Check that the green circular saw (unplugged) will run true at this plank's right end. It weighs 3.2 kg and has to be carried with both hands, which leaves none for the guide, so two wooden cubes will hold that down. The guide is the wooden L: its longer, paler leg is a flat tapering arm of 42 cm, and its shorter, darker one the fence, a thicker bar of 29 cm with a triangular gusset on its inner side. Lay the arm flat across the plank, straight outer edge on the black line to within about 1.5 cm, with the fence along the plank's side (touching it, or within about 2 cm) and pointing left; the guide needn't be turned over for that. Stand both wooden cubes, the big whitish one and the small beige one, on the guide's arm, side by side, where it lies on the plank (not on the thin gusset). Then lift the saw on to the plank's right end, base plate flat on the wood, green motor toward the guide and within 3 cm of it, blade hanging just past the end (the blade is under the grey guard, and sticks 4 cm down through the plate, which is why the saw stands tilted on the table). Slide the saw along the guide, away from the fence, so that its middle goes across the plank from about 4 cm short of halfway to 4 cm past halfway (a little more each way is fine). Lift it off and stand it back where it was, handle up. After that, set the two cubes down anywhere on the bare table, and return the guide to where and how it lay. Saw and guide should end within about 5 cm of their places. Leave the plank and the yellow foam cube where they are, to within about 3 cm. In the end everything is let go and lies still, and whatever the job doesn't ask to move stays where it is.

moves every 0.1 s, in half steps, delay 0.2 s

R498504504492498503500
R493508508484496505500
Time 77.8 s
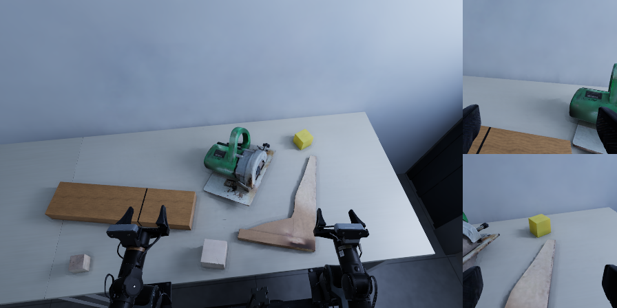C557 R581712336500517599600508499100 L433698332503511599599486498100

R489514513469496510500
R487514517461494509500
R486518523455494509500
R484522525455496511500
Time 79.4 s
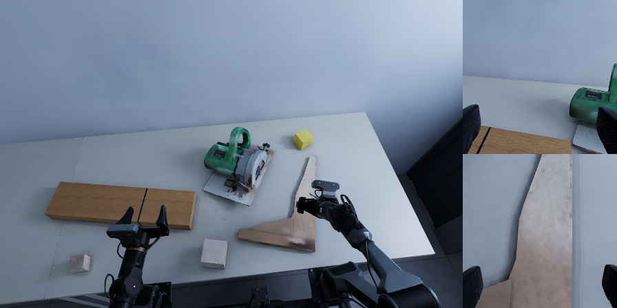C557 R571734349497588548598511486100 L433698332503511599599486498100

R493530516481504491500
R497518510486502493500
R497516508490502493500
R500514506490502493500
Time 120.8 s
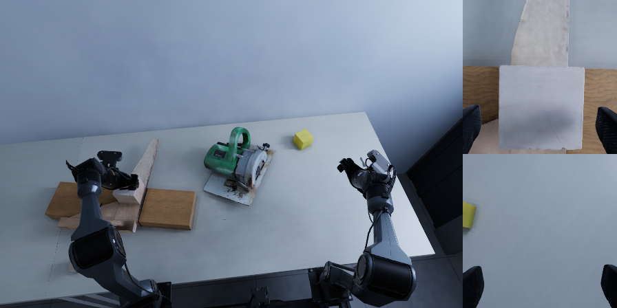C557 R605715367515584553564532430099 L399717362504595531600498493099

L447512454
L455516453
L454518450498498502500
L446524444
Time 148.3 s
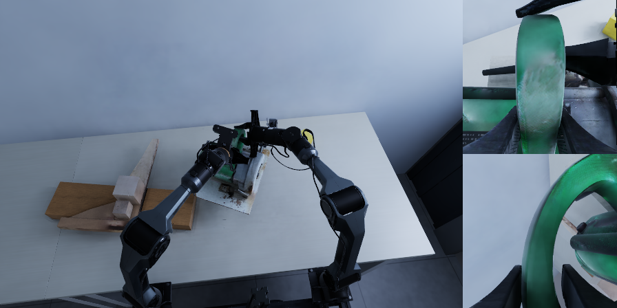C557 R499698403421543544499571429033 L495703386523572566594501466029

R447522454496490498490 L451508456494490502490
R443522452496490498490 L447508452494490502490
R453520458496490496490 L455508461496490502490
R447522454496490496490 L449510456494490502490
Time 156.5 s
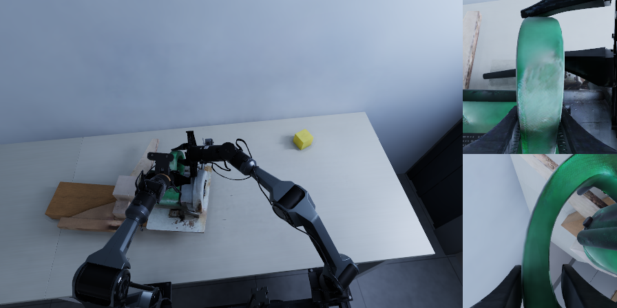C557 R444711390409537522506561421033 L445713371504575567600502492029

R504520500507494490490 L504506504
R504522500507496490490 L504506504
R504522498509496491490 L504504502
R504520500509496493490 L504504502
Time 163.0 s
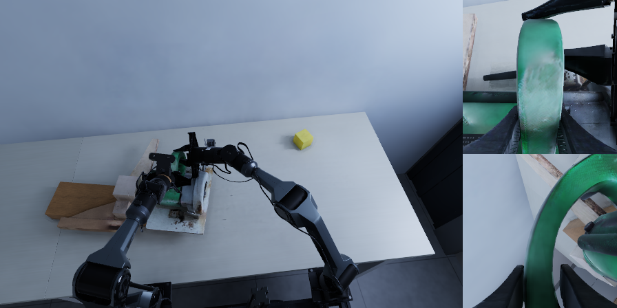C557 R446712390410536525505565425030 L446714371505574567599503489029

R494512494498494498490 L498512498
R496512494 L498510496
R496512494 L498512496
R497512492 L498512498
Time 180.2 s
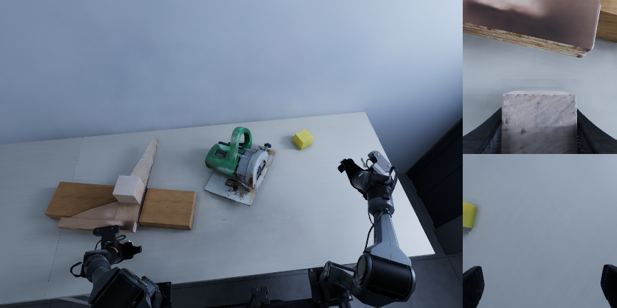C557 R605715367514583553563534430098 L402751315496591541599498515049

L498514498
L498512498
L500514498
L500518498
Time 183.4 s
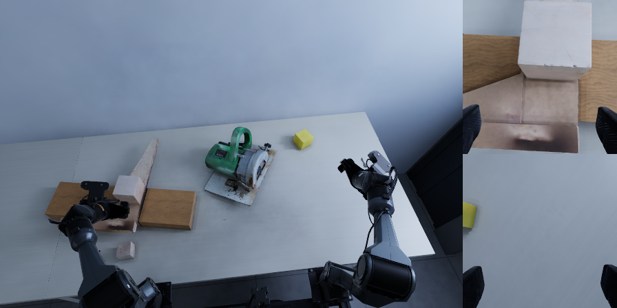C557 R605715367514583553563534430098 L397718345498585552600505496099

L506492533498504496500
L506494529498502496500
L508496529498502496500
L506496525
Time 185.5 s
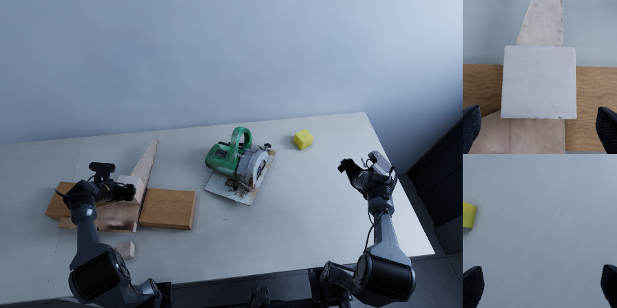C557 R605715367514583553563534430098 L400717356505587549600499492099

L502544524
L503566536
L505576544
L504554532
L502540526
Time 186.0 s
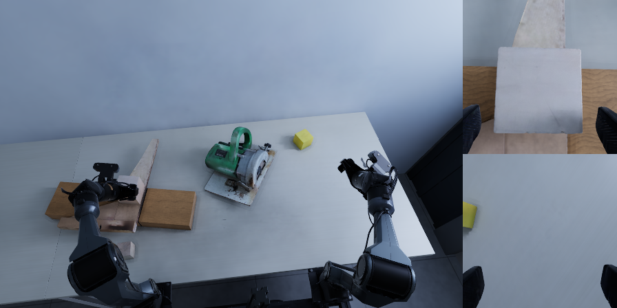C557 R605715367514583553563534430098 L401726361506588548600498492099

L500532524
L501524518504500500460
L501516510504500500460
L500506504504500500460
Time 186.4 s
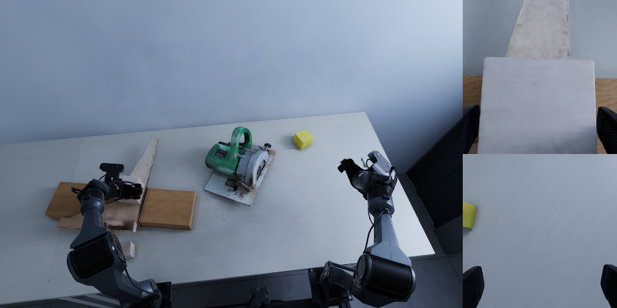C557 R605715367514583553563534430098 L401732364506588548600498492086

L500504502502500500460
L500504502502500500460
L500504502502498500460
L498478502
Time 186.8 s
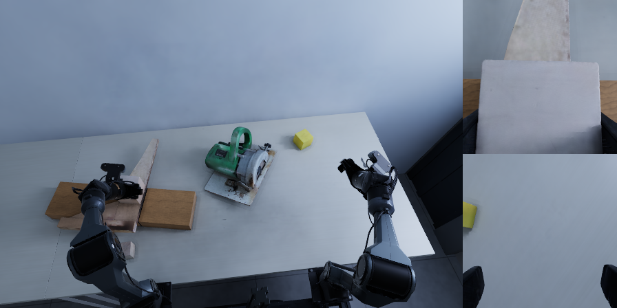C557 R605715367514583553563534430098 L401732365506587549600498491080

L498450502
L480440523502492500490
L461432543504486502490
L450434556506482504490
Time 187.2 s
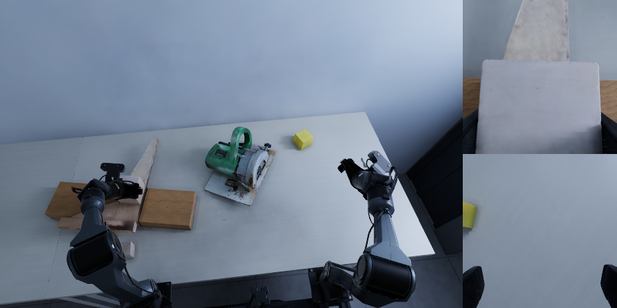C557 R605715367514583553563534430098 L401730365507588547600497492080

L441456560504478504490
L439474562504476504490
L435482565504474504490
L452482547504482504490
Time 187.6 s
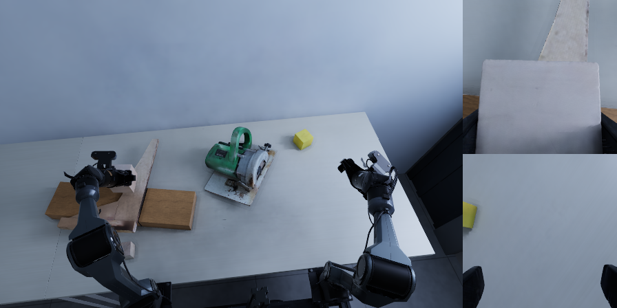C557 R605715367514583553563534430098 L393725375500587549600498503080

L452488547504482504490
L450494552504480504490
L439500562504476502490
L455494545506482504490
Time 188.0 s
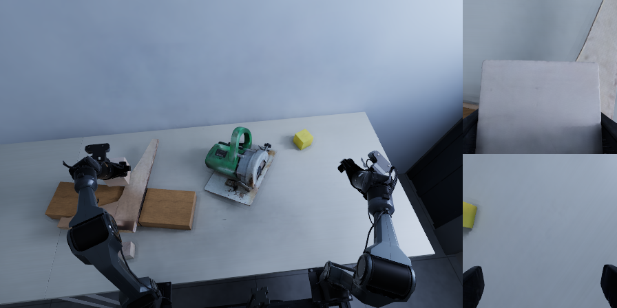C557 R605715367514583553563534430098 L385727383495588547599498514080

L457500543506482504490
L450508546504480504490
L442514558506476504490
L455502545506484504490
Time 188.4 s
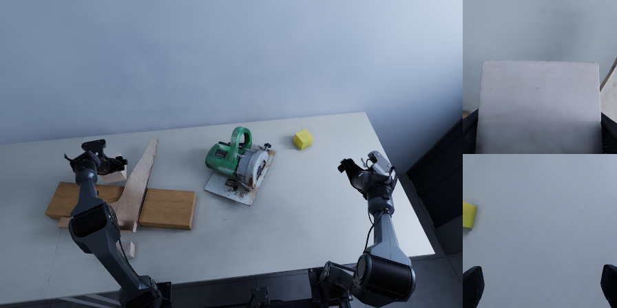C557 R605715367514583553563534430098 L378733390491589545597498524080

L459508539506484504490
L457512539508484505490
L455518541508482505490
L463506533508486507490
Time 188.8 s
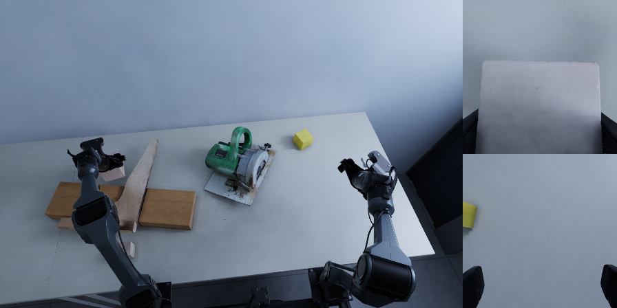C557 R605715367514583553563534430098 L372741395487590543594498533080

L470502524507490509490
L477496518509494509490
L481492519511498509490
L485492517509498509490
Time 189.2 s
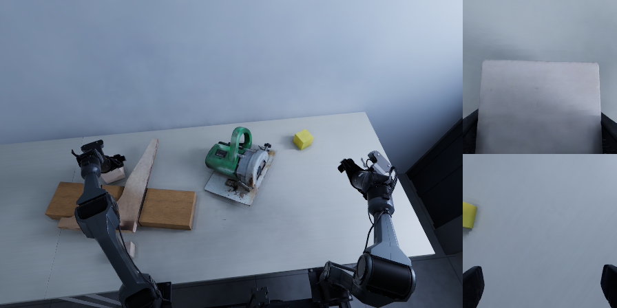C557 R605715367514583553563534430098 L369748398485590540592498539080

L487492513508498507490
L489494511508500507490
L491500507506500504490
L494504506504500504490
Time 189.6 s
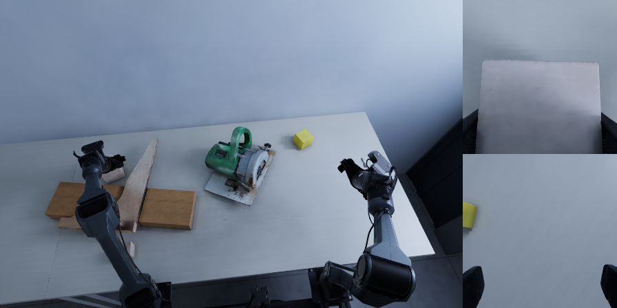C557 R605715367514583553563534430098 L368749399483589543592498540080

L494508504
L496508502
L496508500502500502521
L498508500500500502521
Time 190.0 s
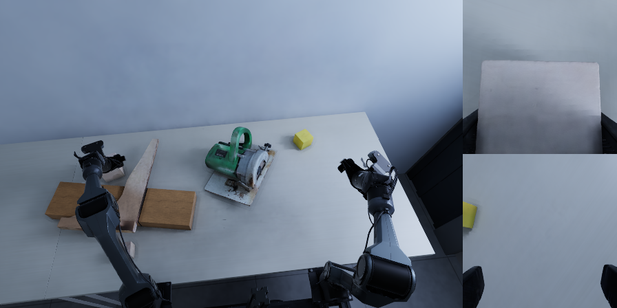C557 R605715367514583553563534430098 L367750400482588544592499540079

L498508498500500502518
hold
L498494502
L496492502
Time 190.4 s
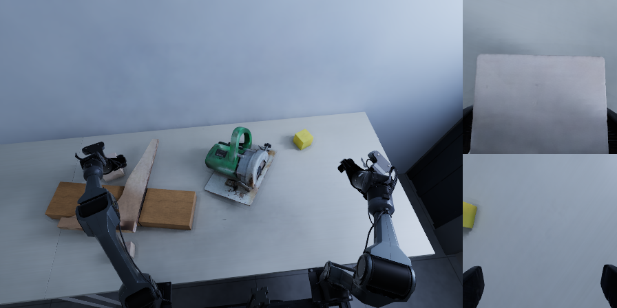C557 R605715367514583553563534430098 L368752400482588544592499540099

L496492502
L498492502
L498494500
L498494500
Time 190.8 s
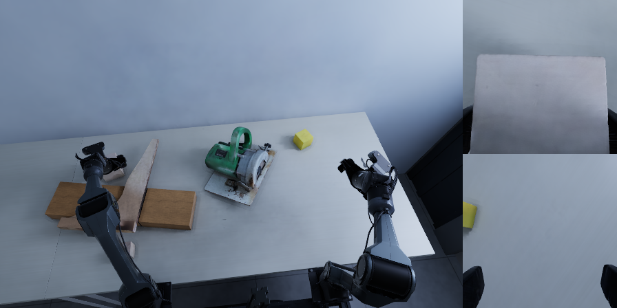C557 R605715367514583553563534430098 L367752400482588544592499540099

L498494500
L500494500
hold
hold
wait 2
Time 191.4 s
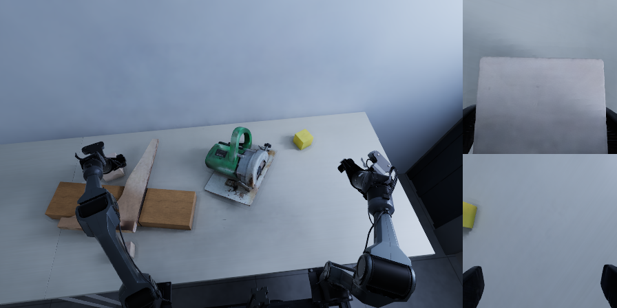C557 R605715367514583553563534430098 L367751400481588545592499540099

hold
L505478488
L512454475
L530430452500508498500
L545418433498514496500
L556440424498524494500
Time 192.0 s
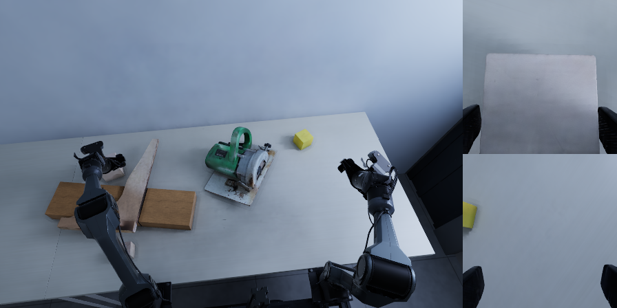C557 R605715367514583553563534430098 L369745397481587546592500539099

L562466426499528492500
L557486434499530492500
L557494436502528494500
L559492436506528494500
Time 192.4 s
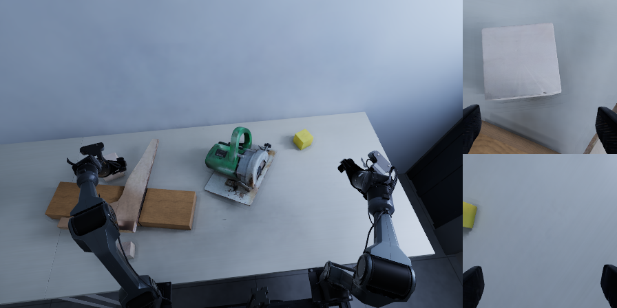C557 R605715367514583553563534430098 L379735386490587548597498524099

L559488436508528497500
L555488440510526499500
L548490445510522499500
L542492453510518501500
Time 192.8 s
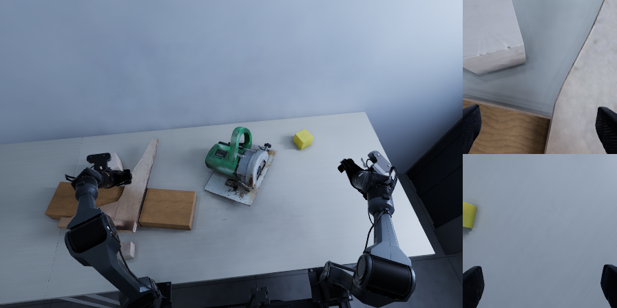C557 R605715367514583553563534430098 L389733375500586551600495508099

L533494462510514501500
L520496473508508499500
L516498479506506498500
L513498481504504498500
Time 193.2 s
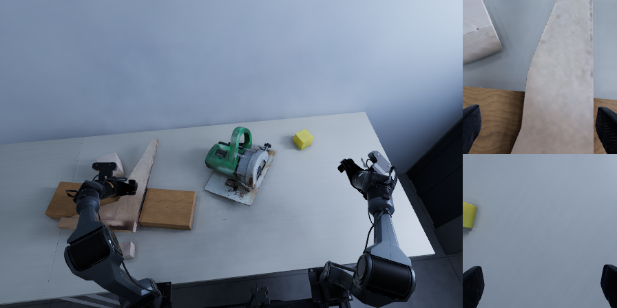C557 R605715367514583553563534430098 L396732367505583555600496497099

L513500483504504498500
L511500485504504498500
L509500487
L507500486504502498500
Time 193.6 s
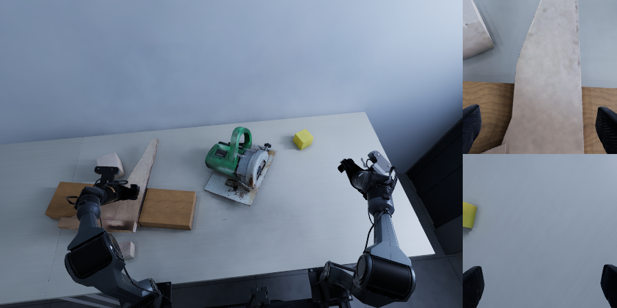C557 R605715367514583553563534430098 L398732364506582557600497493099

L507500486
L507500488504502498500
L504500494
hold
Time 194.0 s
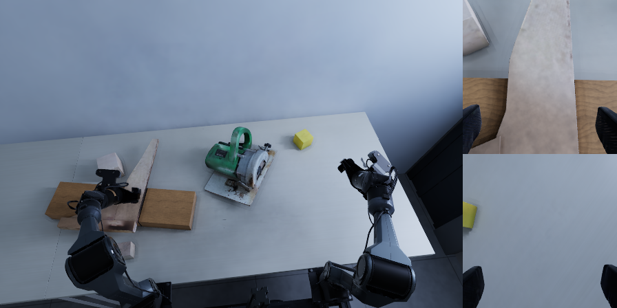C557 R605715367514583553563534430098 L400732362507581558600498491099

hold
hold
hold
hold
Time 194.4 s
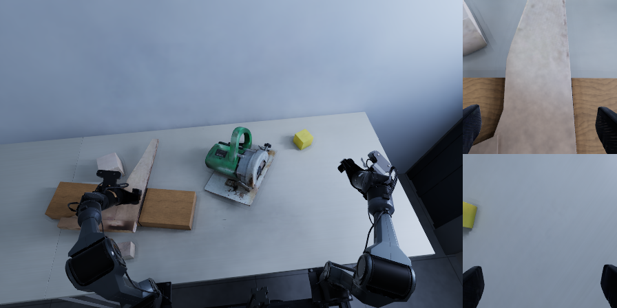C557 R605715367514583553563534430098 L400732362508581559599498490099

hold
hold
hold
hold
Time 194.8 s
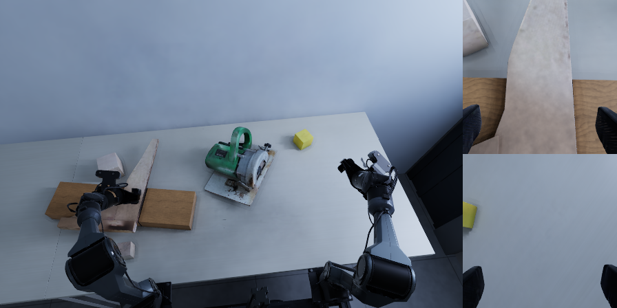C557 R605715367514583553563534430098 L400731362508580559600497491099

L499522512498498500500
L498544524498496498500
L497562538
L503570546
L505564544
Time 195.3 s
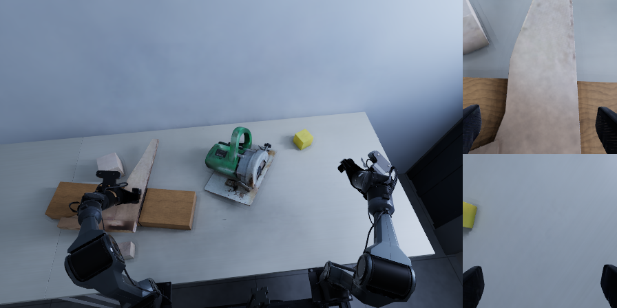C557 R605715367514583553563534430098 L399736364507581559600496494099

L505554540
L502538528
L501526520
L499514512
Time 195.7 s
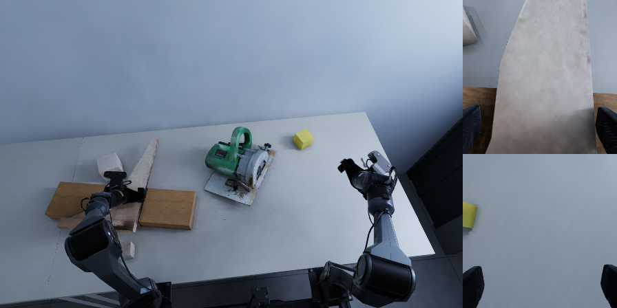C557 R605715367514583553563534430098 L400747369508581558600495494099

L501510508
L504510504500500500460
L504508502498500500460
L502510500498500500460
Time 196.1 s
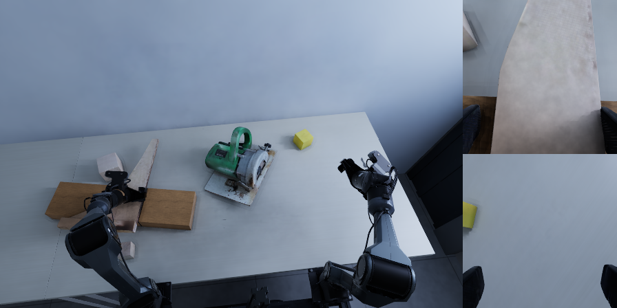C557 R605715367514583553563534430098 L400747371507580560600496493090

L500510500498500500460
L500508500498500502460
L500478500
L500446500
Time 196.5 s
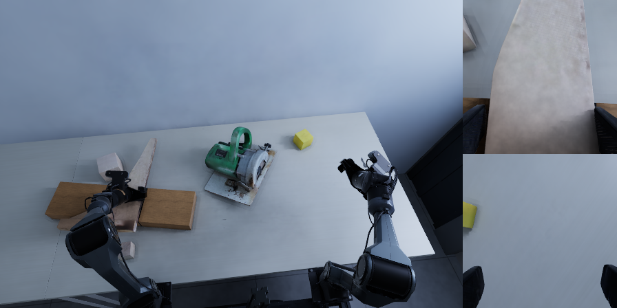C557 R605715367514583553563534430098 L400747371507580560600496494089

L526412498
L550380498502504502490
L546394507508506503490
L527426510508506503490
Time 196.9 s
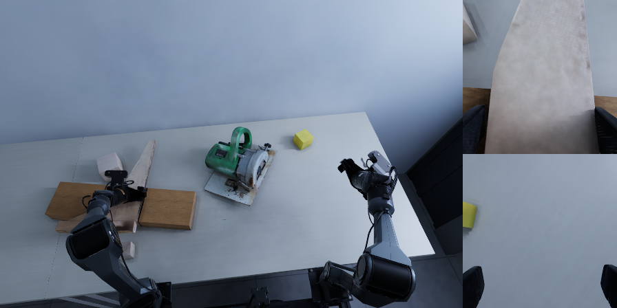C557 R605715367514583553563534430098 L402742369507583556600495496089

L505456510508502505490
L497464512508502505490
L497464514510502505490
L499462514510502507490
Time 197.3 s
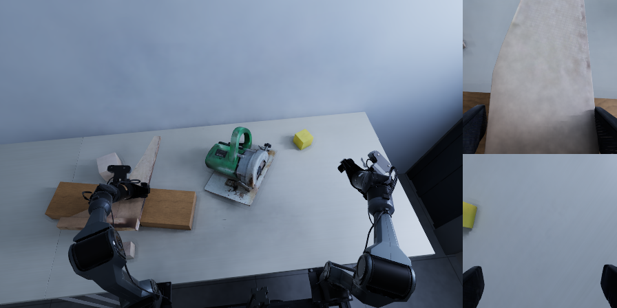C557 R605715367514583553563534430098 L406737368509583555600493495089

L497468512510502507490
L499478510506502504490
L498490506
L500496502
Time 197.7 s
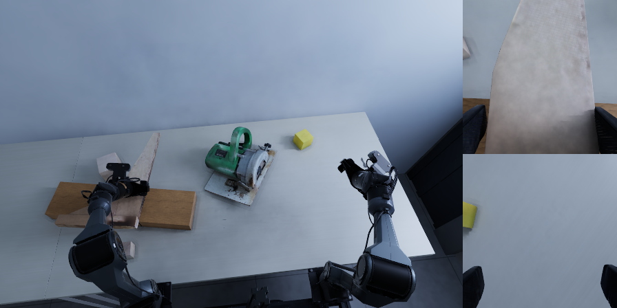C557 R605715367514583553563534430098 L406733370507581558600496493089

hold
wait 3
L526488496
L553472494500502498490
L571462491
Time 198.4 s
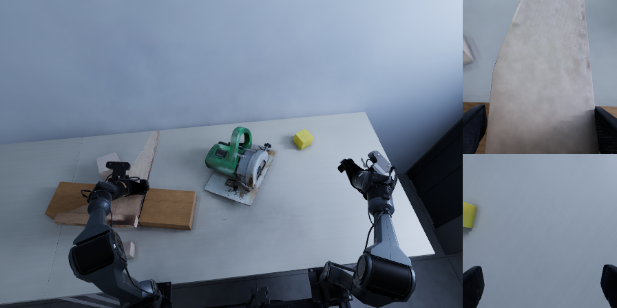C557 R605715367514583553563534430098 L407732370507581558600497492089

L557472492
L571464487498502500490
L591452485498504500490
L613434484498506500490
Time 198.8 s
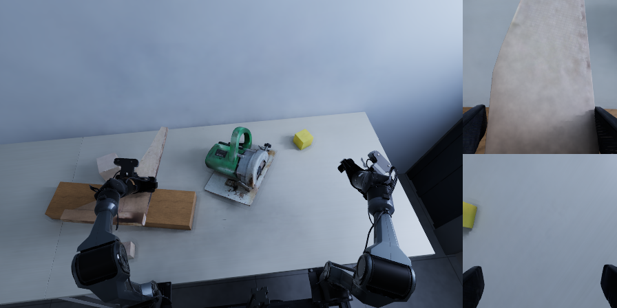C557 R605715367514583553563534430098 L417725370508580559600497491089

L619426485
L603432490500502500490
L585442492
L573452495500500500490
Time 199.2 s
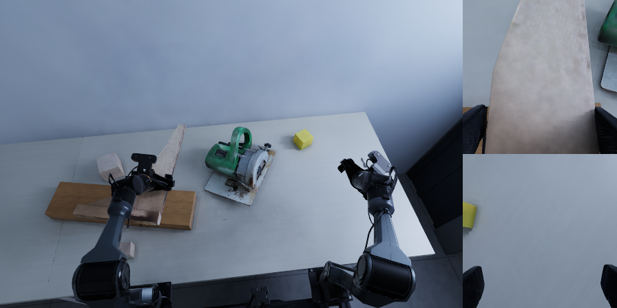C557 R605715367514583553563534430098 L437714367510581557599497487089

L550468498
L554470498500502502490
L560470496
L574466498502504502490
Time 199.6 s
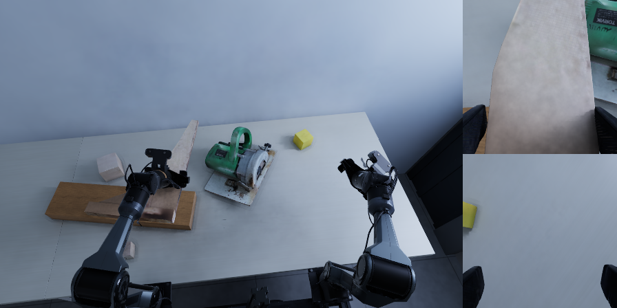C557 R605715367514583553563534430098 L448708366511582556599497486089

L556474500
L558480500
L564486501500502502490
L576486500
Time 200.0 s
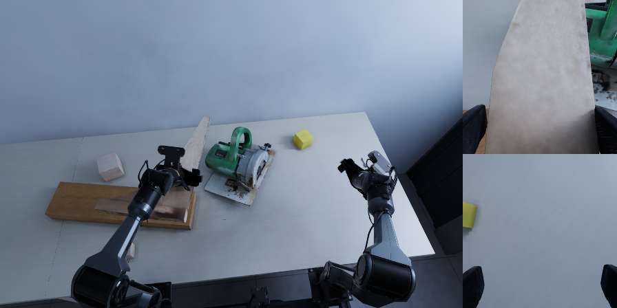C557 R605715367514583553563534430098 L459702364512581557599497484089

L558490502
L560494502500502504490
L566496501
L578496500500504504490
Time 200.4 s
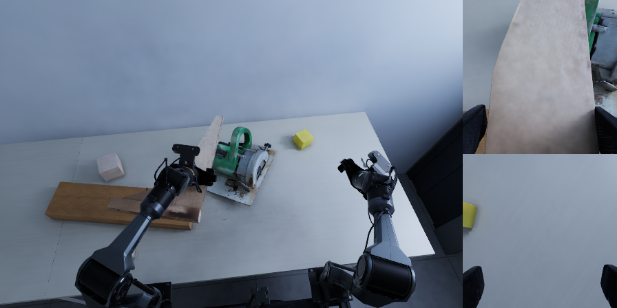C557 R605715367514583553563534430098 L471699363513581557598497483089

L560498500
L560500500
L566504501500502504490
L578506500500504504490
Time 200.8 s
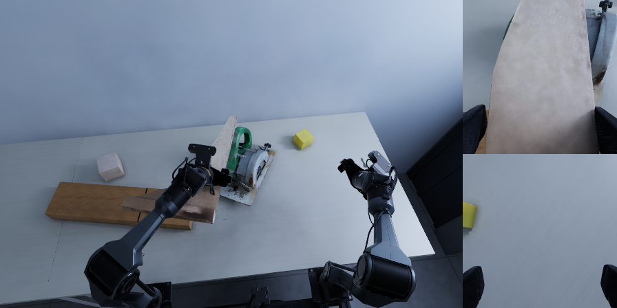C557 R605715367514583553563534430098 L483698362514582556598497480089

L562506501
L560510500
L566514501502502504490
L576516502
